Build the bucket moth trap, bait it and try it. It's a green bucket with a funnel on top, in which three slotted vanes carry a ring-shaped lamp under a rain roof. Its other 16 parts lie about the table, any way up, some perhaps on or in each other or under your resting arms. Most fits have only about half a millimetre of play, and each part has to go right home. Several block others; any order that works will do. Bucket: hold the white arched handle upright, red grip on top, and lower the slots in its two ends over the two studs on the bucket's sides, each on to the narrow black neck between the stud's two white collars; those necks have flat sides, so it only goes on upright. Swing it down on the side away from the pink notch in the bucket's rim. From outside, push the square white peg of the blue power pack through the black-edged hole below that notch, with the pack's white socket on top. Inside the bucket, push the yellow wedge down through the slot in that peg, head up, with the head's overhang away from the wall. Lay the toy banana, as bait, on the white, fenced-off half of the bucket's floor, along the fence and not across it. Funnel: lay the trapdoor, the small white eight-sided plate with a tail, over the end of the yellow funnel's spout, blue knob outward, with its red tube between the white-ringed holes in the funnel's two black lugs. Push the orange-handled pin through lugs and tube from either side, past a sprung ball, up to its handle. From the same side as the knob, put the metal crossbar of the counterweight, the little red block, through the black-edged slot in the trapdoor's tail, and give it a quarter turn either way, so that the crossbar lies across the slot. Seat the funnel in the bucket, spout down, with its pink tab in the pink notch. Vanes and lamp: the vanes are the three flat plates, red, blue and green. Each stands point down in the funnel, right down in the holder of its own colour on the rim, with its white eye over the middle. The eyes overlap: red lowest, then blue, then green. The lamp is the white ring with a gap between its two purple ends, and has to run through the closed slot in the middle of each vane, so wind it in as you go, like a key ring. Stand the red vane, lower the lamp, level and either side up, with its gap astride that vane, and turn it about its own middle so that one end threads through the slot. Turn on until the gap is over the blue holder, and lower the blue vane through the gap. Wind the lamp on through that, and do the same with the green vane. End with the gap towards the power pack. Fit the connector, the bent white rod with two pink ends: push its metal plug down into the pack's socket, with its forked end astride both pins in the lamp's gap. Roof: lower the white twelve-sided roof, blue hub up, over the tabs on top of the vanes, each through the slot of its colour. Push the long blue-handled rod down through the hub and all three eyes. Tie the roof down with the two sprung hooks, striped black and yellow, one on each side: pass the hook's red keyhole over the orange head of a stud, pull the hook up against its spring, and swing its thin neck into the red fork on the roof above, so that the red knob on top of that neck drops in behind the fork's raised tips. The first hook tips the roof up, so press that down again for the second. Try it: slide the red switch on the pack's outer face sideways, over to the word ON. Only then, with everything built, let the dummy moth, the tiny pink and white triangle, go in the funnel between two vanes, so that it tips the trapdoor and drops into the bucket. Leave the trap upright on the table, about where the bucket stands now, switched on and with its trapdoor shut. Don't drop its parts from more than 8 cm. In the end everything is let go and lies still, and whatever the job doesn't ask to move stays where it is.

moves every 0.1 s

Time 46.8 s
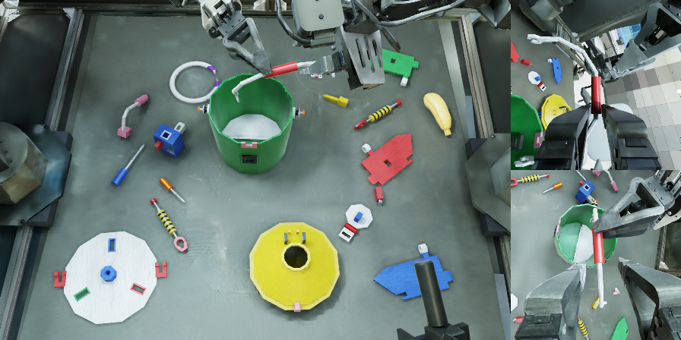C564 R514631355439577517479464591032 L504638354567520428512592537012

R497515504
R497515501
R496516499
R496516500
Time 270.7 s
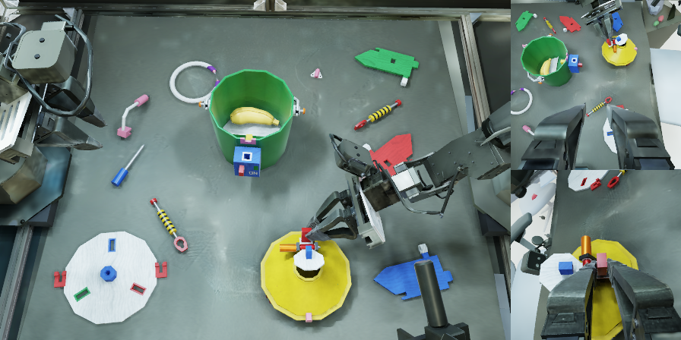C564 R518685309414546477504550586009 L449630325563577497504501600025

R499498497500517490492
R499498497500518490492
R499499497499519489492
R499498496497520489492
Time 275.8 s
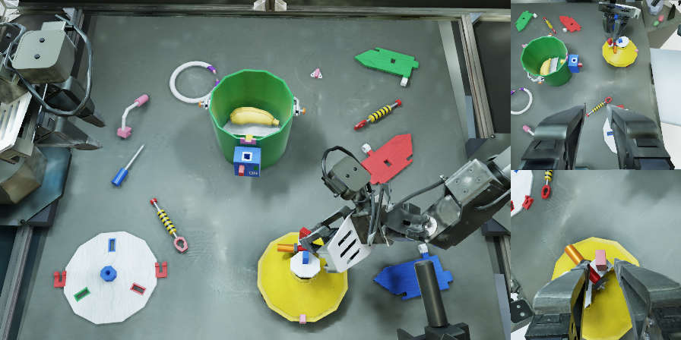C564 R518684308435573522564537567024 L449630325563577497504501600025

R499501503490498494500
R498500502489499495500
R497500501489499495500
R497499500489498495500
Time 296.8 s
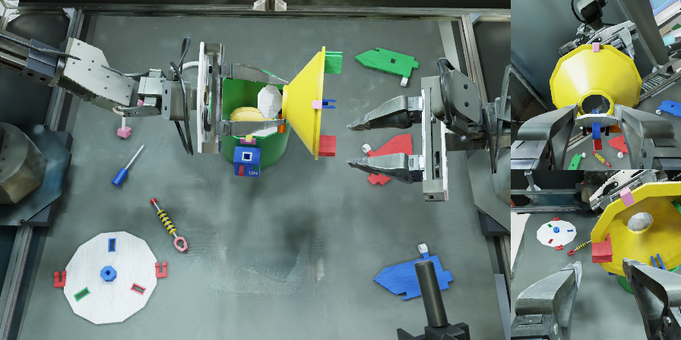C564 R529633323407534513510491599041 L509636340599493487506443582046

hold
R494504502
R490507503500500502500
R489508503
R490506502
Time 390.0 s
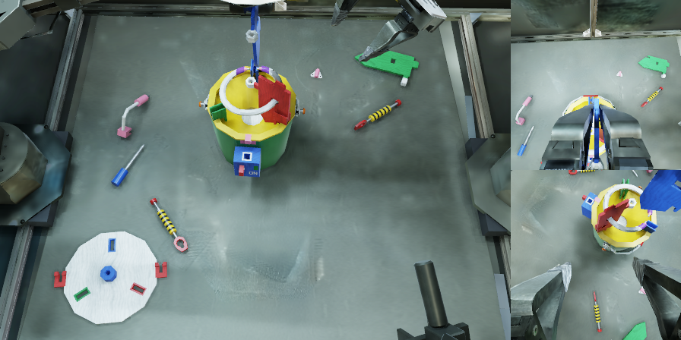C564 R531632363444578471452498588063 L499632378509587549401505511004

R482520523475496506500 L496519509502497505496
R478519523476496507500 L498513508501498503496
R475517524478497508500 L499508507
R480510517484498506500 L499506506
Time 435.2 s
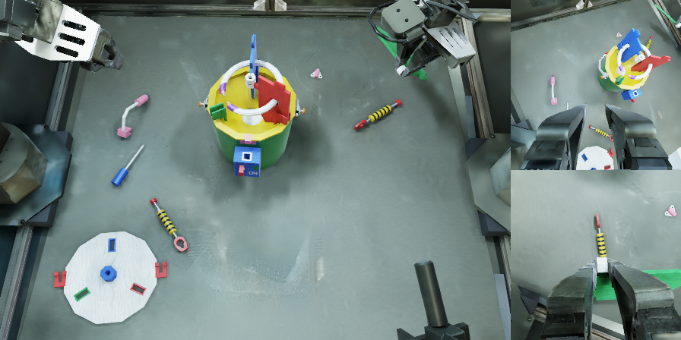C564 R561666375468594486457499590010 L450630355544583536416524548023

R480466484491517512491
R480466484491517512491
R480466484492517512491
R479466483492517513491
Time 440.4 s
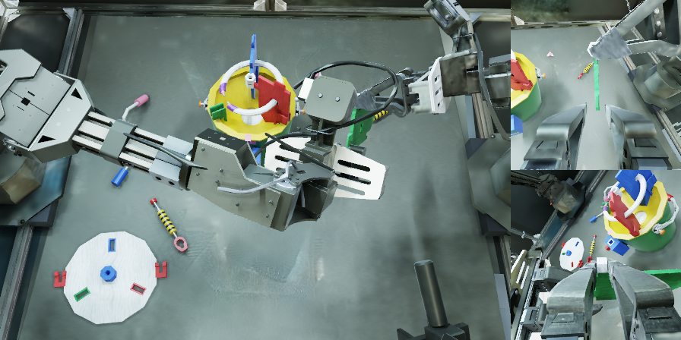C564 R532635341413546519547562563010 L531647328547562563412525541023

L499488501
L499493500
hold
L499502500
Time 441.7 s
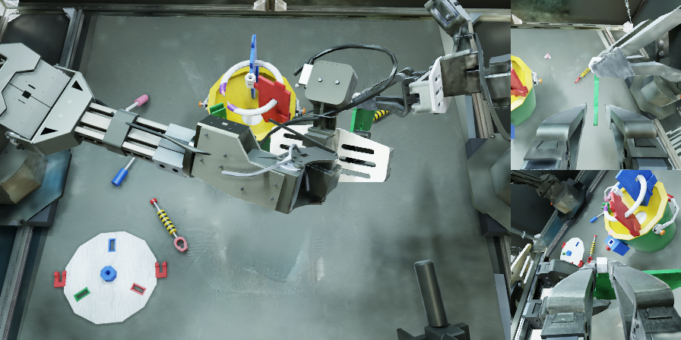C564 R532635341413546519547562563010 L533646332548562562413530538023

L506514504
L506515504
L505514506
L504513503
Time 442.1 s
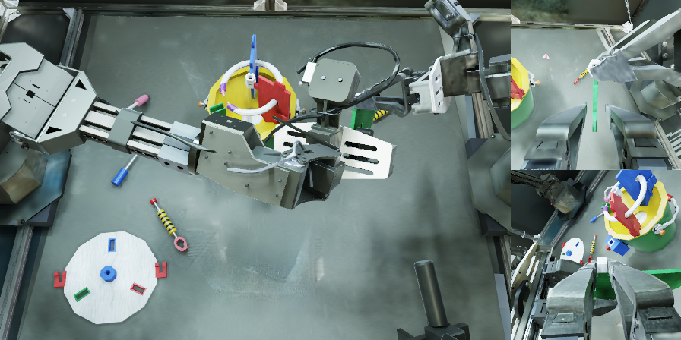C564 R532635341413546519547562563010 L535647334549561562413530538023

L503513502
L502513500
L502512500
L502512499
L502512499
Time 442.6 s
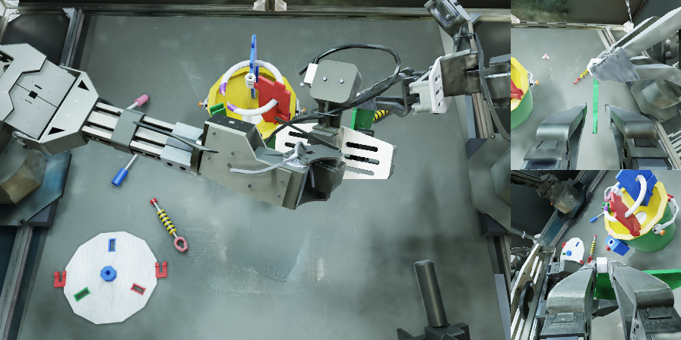C564 R532635341413546519547562563010 L535648334548562562412530538023

L502508500
L501503500
hold
hold
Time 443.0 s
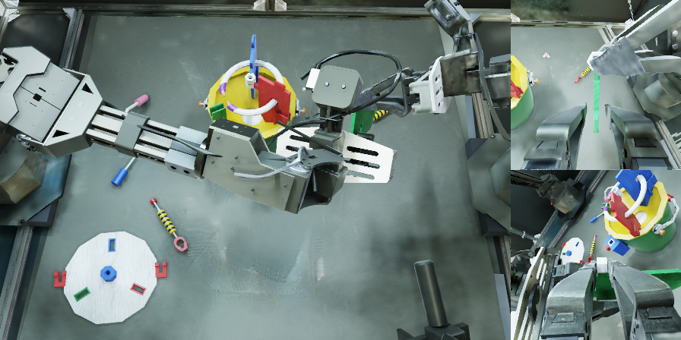C564 R532635341413546519547562563010 L535650334547562563412528538023

hold
L500499501500500500477
L500500500500500500477
L500499501500500500489
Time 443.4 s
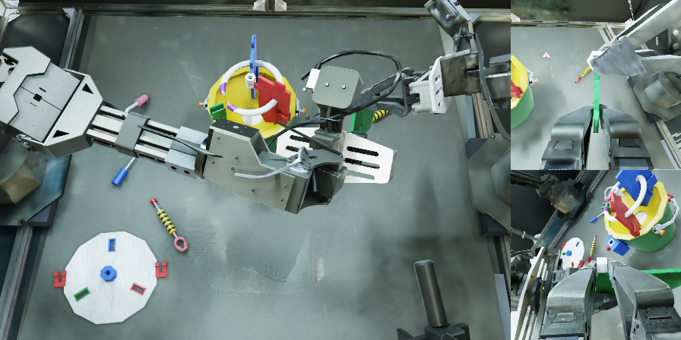C564 R532635341413546519547562563010 L535650334547562563412528538005

hold
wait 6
R500499500499500501514
R500500500500500501513
R500500499500500501510
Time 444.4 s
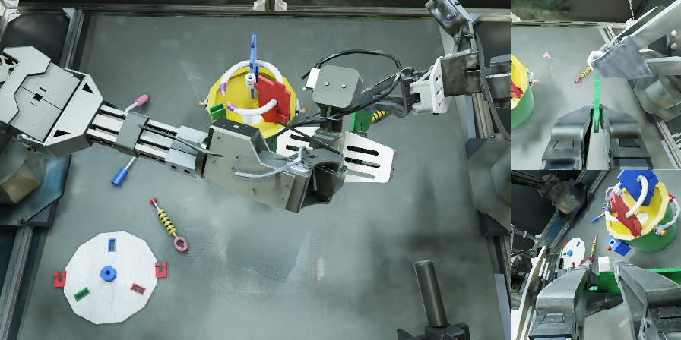C564 R532635340413545519546562563021 L535650334547562563412528538004

hold
L500499498
L500499498
hold
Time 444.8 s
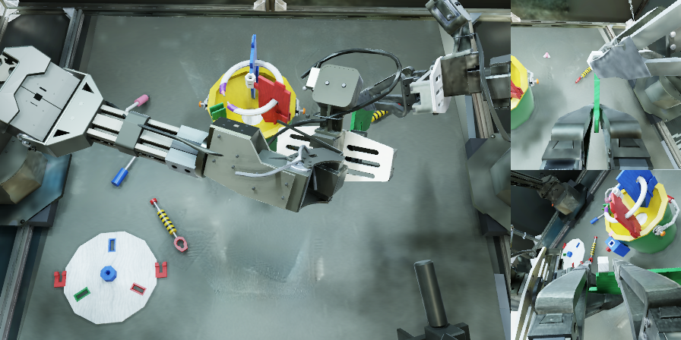C564 R532635341413545520546562563021 L535650334547562563412528538004

hold
L500499498
hold
hold
hold
hold
L500499498
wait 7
R509495498
R520490496
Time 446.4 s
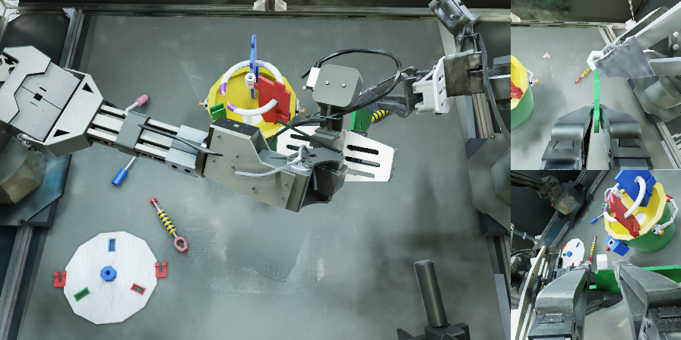C564 R534634340413545520546563563021 L535650334547562563412528538004

R518491496504503495500 L493488503498501502496
R511496497508505491500 L486474507497503505496
R504495498507504494500 L487474506497502503496
R500495499504502498500 L485471510496502502496
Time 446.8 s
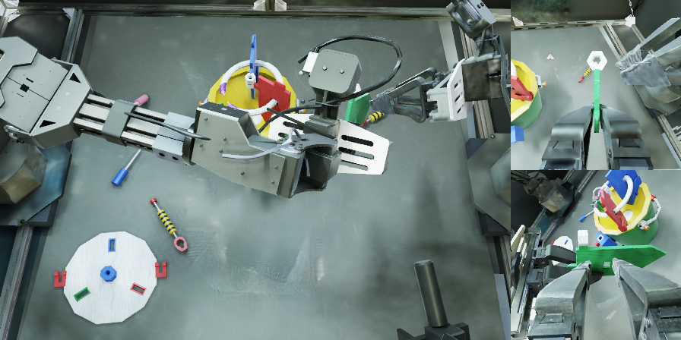C564 R539633339417550526553554565021 L532644334547566559412525541004

R498495501 L483469513495502504496
R498495501 L479464516495503505496
R498495500 L485474514496501503496
R498495500 L485473512496503502496
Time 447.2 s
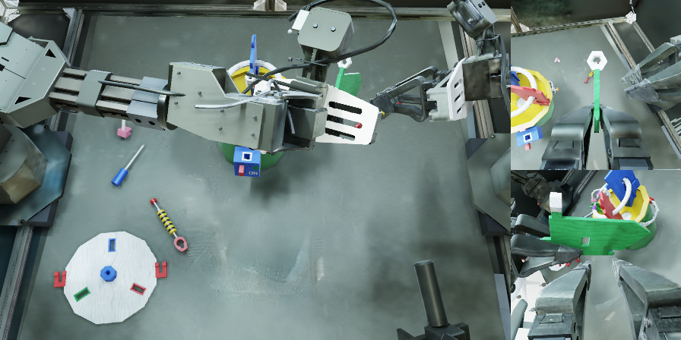C564 R539633339418550527554554565021 L526634337545571555413522544004

R498497500 L482470511495505503496
R499498500 L478465513494505504496
L484474512495503503496
R497500501503503497500 L483477513495504504496
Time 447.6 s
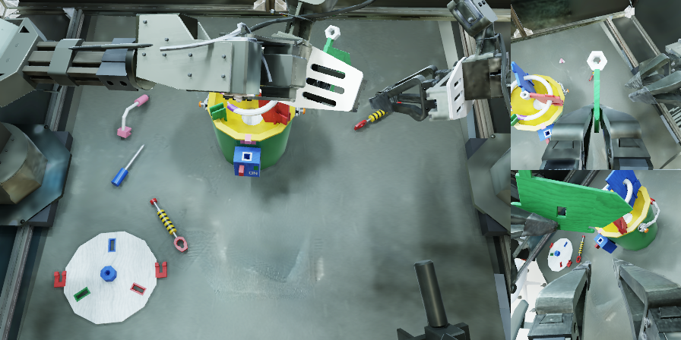C564 R538632339418550528554554565021 L520625340545575548415519550004

R494501502507505494500 L478477514495508506496
R492502501509506492500 L474471516494509506496
R489504501512508490540 L470475519494510508496
R487505503514510489540 L467481518494512511496
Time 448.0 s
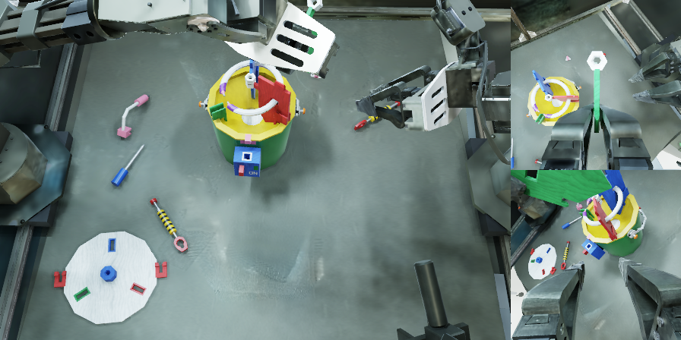C564 R535633340426554540565539565044 L511616344543582538421513560004

R485506504515510488529 L468492516493514513496
R484506504515510488509 L470500515493514515496
R483505505515510488500 L472510514494513516496
R483505504516510487500 L473519512494512517496
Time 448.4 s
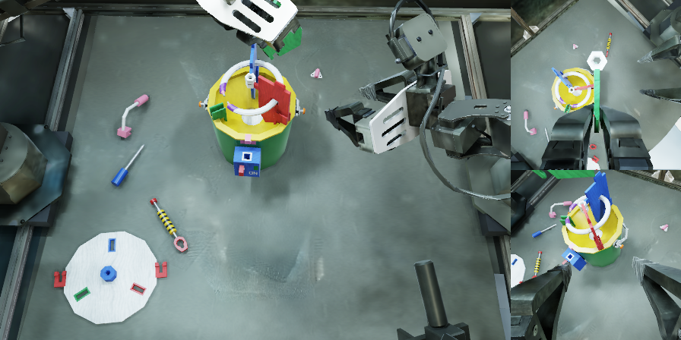C564 R528636341442556558577517561063 L500615349534591525433504574004

R484504504515510488500 L474526511493512517496
R485504505515510488500 L475530512492511518496
R485503505515510488500 L475532511491511518496
R484503504515510488500 L475534510490511519496
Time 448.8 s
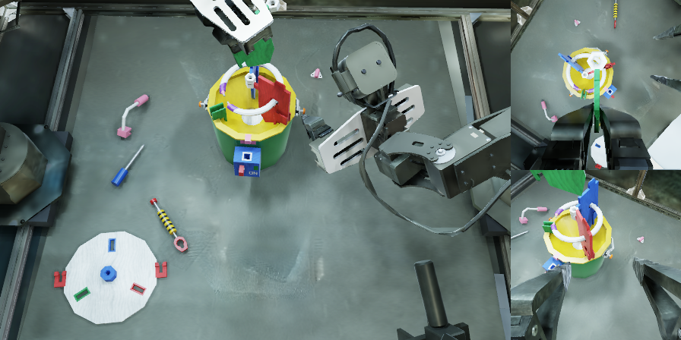C564 R522640342459552574585492553063 L491623353518597514445498584004

R485502505514511489500 L476531510490510517496
R488501506513510490500 L479528509490508515496
R492498507510508493500 L484524507491505512496
R492498508510508493500 L487521505493504509496
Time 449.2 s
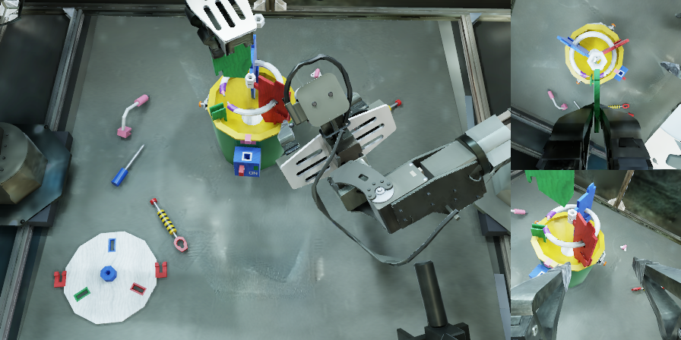C564 R516642342472545585587474542063 L485629356504600504455498589004

R492497508510509493500 L490520503494503508496
R492497508509508494500 L491518503494502507496
R496495507505506497500 L494513502495500505496
R497495507504505498500 L497511502497500503496
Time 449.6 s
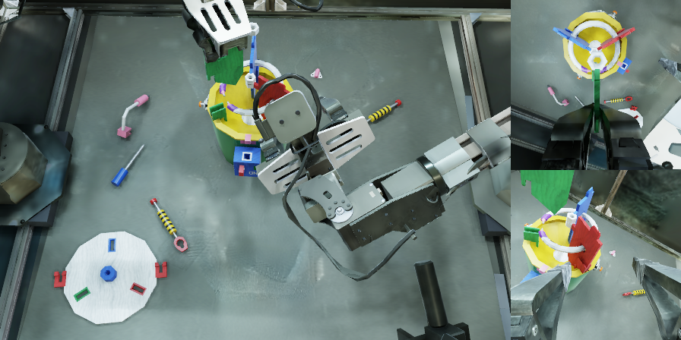C564 R513643342482539590587463533063 L483632357500600500458500591004

R497495507505505497500 L498512501498499503496
R497495507506506496500 L499512501498499503496
R497495508506506496500 L499512501
R497494507506506497500 L499512500
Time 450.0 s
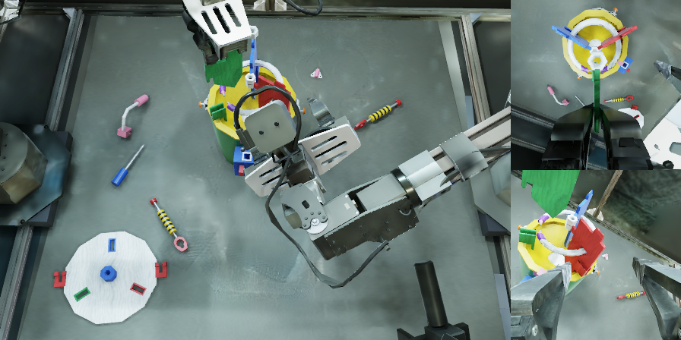C564 R511644343489533594585455526063 L482634357499600500458500591004

R499493507504504499500 L499510501
R502492507502503501500 L499508501
R503491506 L499508501
R503492505 L498507501
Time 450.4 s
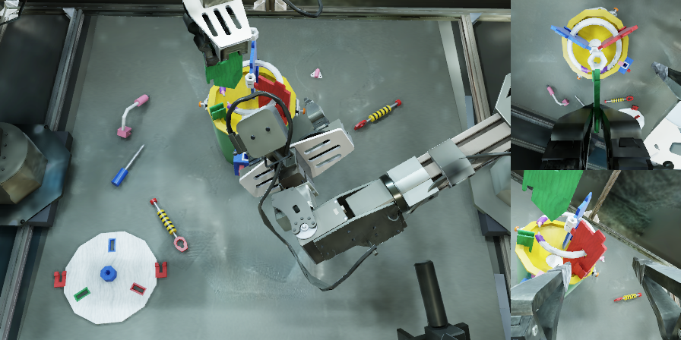C564 R510645343491531595585453524063 L482635357498600499458500591004

R504492506 L499507501
R503492506 L499505501
R503492505 L500503500
R503492503 L500502500
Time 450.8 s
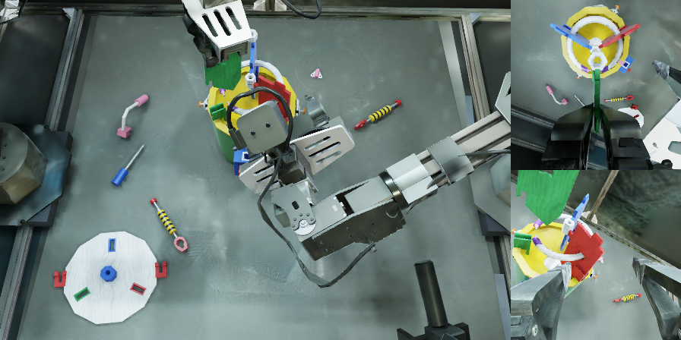C564 R510644344492530595585453522063 L482636357497600498458500591004

R502494501 L500503499
R501497501
hold
hold
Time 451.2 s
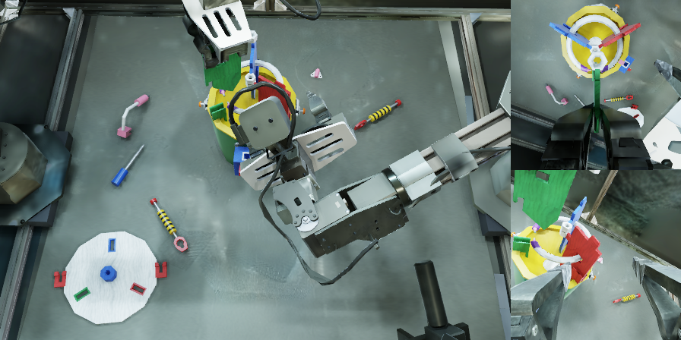C564 R511643344492530595586454522063 L482636357497600498458500591004

hold
L501504501500500499496
L500507501500500498496
L499508501501500496496
L499505501501500495496
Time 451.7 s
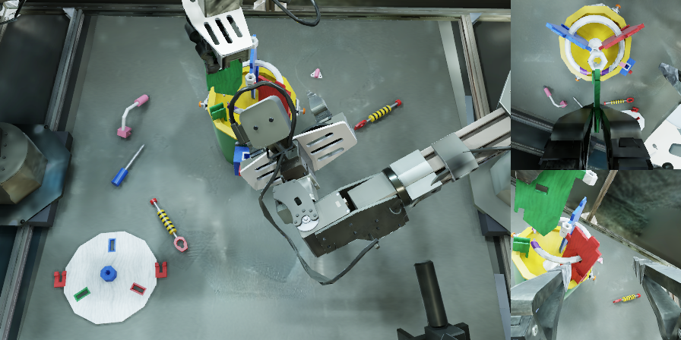C564 R511643344492530595586454522063 L482640357499600498458501591004

L498506500501500496496
L498508501
L499509500
L499507500
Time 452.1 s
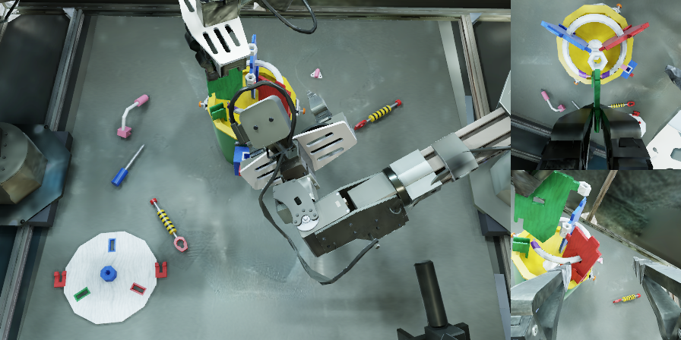C564 R511643344492530595586454522063 L482644357500600498457502590004

L499504501
L499502500
L498502500
hold
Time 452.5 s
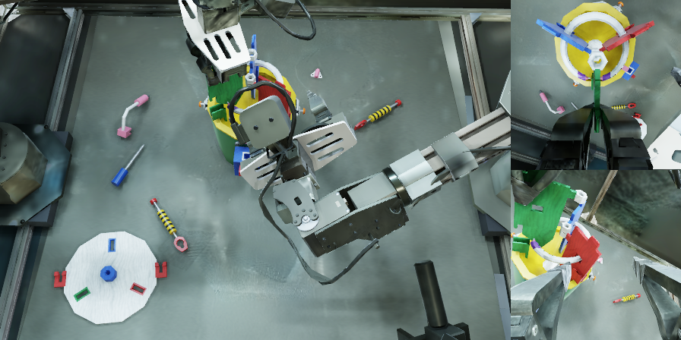C564 R511643344492530595586454522063 L482647357500600498457502590004

L499499500
L499499500
L499499501
L499499500
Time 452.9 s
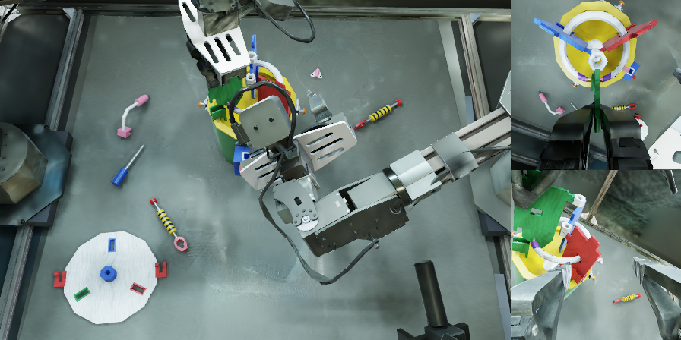C564 R511643344492530595586454522063 L482648357500600498457502590004

L499497500
L499497500
L499495500
L499496500
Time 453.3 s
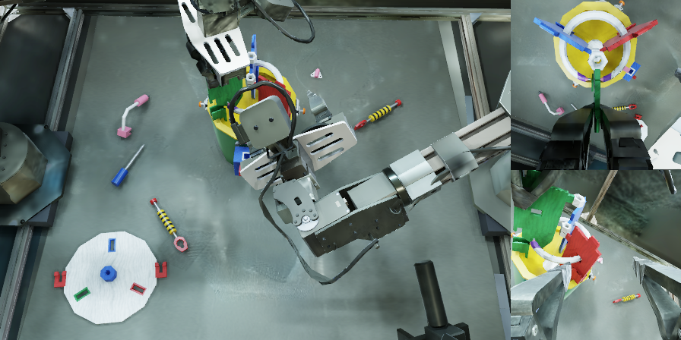C564 R511643344492530595586454522063 L482648357500600498457502590004

L499497500
L500498499
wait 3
L501500500
L502500501
hold
L502501500
L502501500
L502502500
L501502500
L502501500
L501502500
L501503500
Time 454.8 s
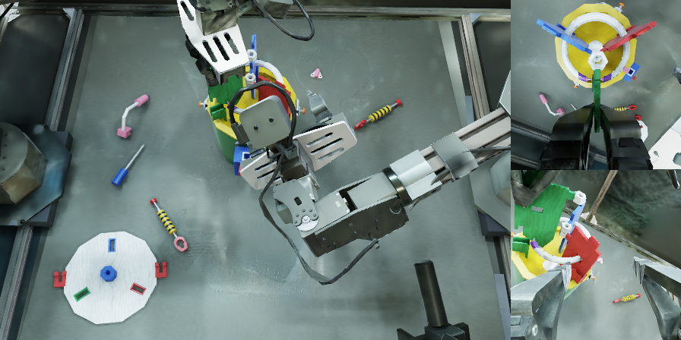C564 R511643344492530595586454522063 L482647357502600499457502590004

L501504500
L501505500
L500507500
L500510499
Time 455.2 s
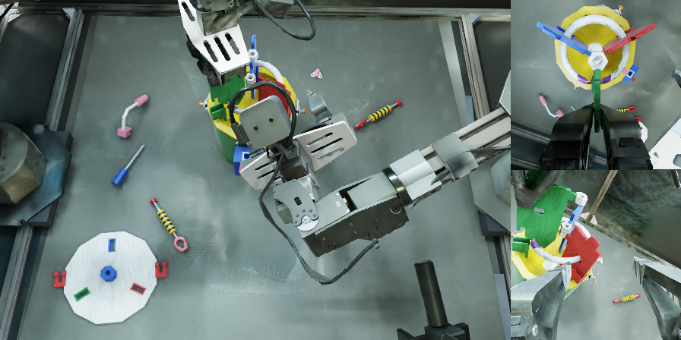C564 R511643344492530595586454522063 L483648357503600499457502590004

L500512500
L500512500
L499511500
L499511500
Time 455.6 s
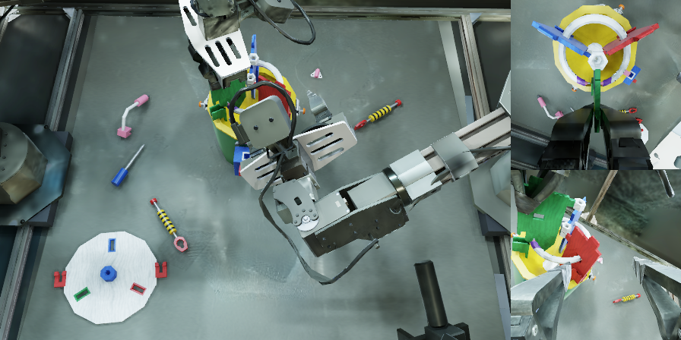C564 R511643344492530595586454522063 L483650357503600499457502590004

L499511500
L500511501
L499512500
L499512499
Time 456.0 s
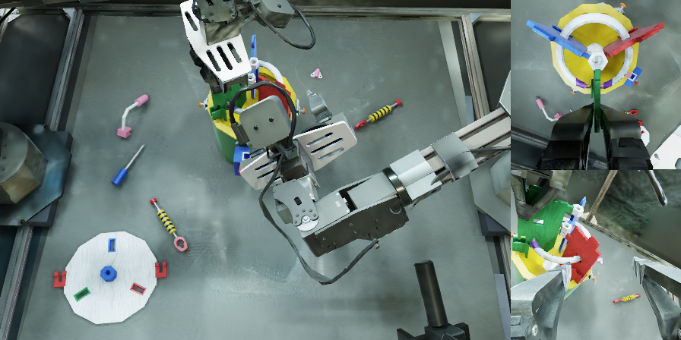C564 R511643344492530595586454522063 L483653357503600499457502590004

L497510499
L496508498
L495506498
L494504497
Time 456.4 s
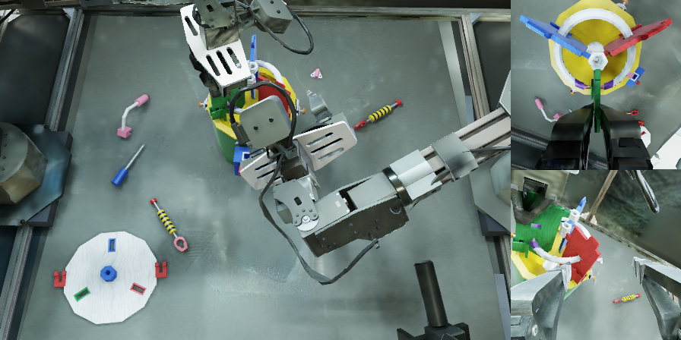C564 R511643344492530595586454522063 L483655357502600499457502590004

L495502499
L496503499
L496505499
L497507499
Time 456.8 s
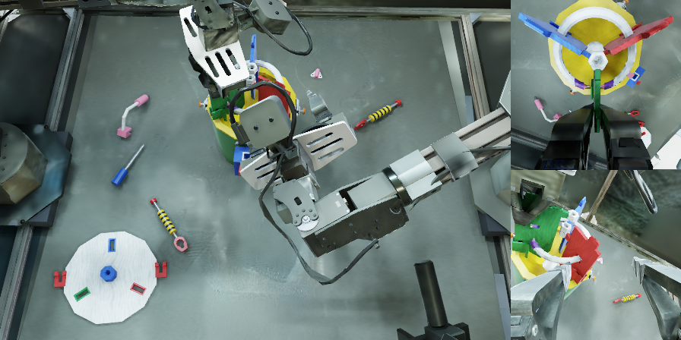C564 R511643344492530595586454522063 L482655357503600499457502590004

L496506499
L497505499
L497504499
L497503499
L497503499
L497503499
L497503499
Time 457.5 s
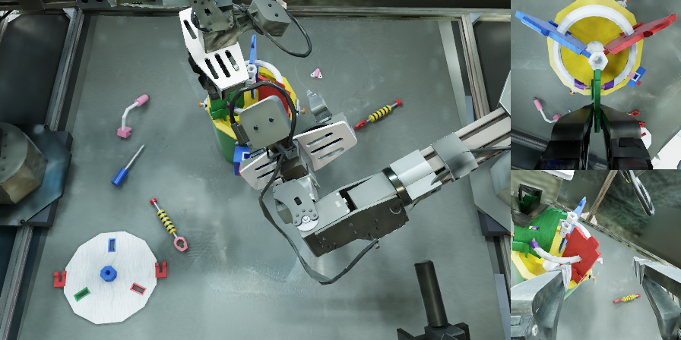C564 R511643344492530595586454522063 L482656357503600499457502590004

L497502499
L498502500
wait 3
L500502500
L501504500
L501505500
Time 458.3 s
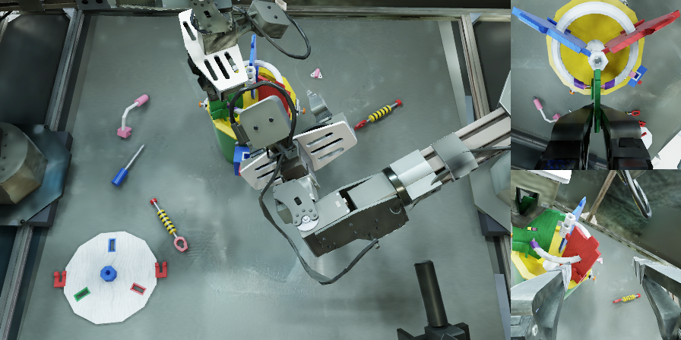C564 R511643344492530595586454522063 L482657357502600499457502590004

L501506500
L500506500
L500507500
L500506500
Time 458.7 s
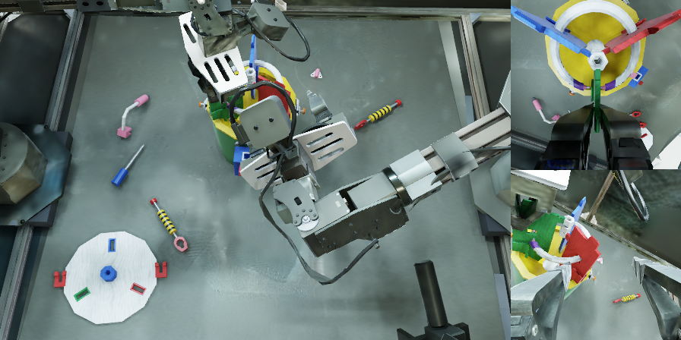C564 R511643344492530595586454522063 L482658357502600499457502590004

L501504500
L501503500
L501502500
L501503500
L501503500
L501502500
L501502500
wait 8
L500501500500500500514
L500502501500500500514
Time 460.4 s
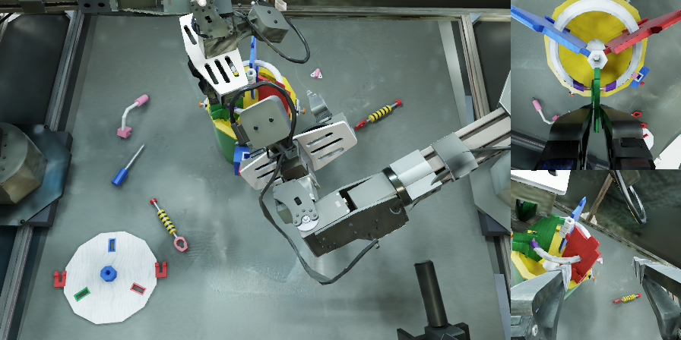C564 R511643344492530595586454522063 L481659357501600499457501590011

L500500500500500499511
L502497500
L502496500
L501496500
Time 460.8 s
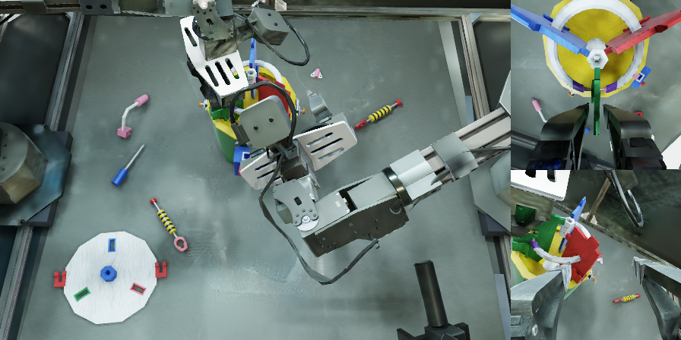C564 R511643344492530595586454522063 L481660357501600499457501590017

L501497500
L501497500
L501497499
L500497500
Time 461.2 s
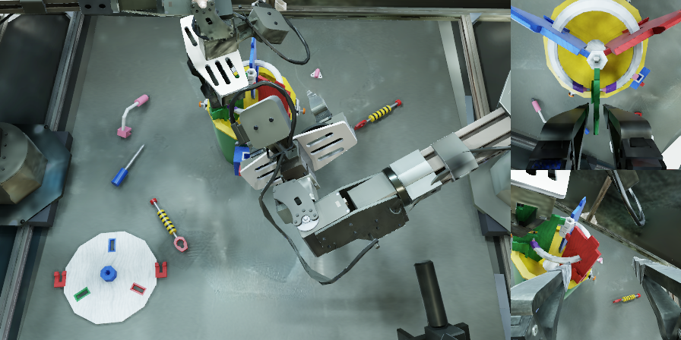C564 R511643344492530595586454522063 L482660357502600499457502590017

L500498500
hold
hold
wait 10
R500500501497494495467
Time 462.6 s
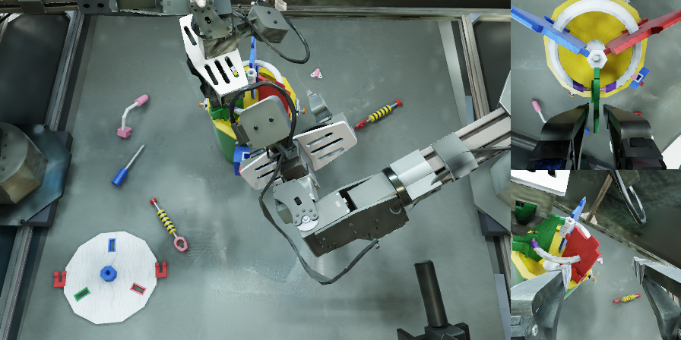C564 R511643344492530595586454522063 L482659357502600499457502590017

R501500502494488491467
R502498503492484489480
R503498504492483489500
R503499504492483490500
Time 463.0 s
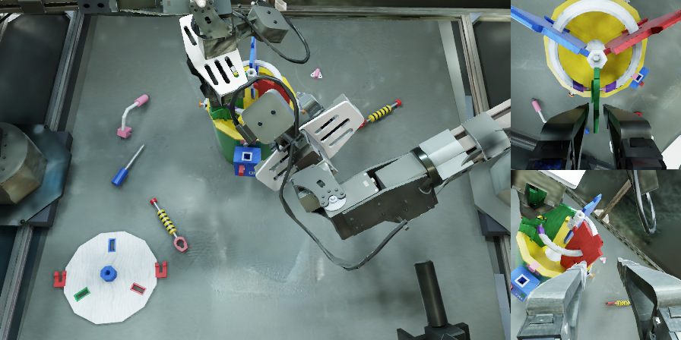C564 R511643345478541589572445543031 L482659357502600499457502590017

R503499505493483490500
R503500505493482490500
R502500505493481491500
R502500505494481492500
